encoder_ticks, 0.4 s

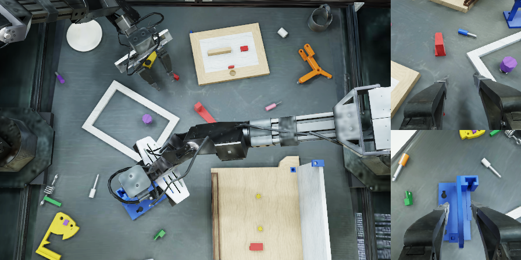R joints 2 29 -5 44 33 -64, -104 126 102, -40 58 -71, 82 57 0, 27. L joints 49 31 14 -60 77 134, 166 85 60, -70 -52 -48, -60 80 1, 34. Camera -122 3 857, 20 0 -98, 1 -100 0
2067,2376,1996,2553,2420,1323,27,2610,2399,2211,1360,2927,3572,34

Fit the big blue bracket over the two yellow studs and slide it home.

2073,2398,1977,2554,2412,1331,28,2610,2399,2211,1360,2927,3572,34
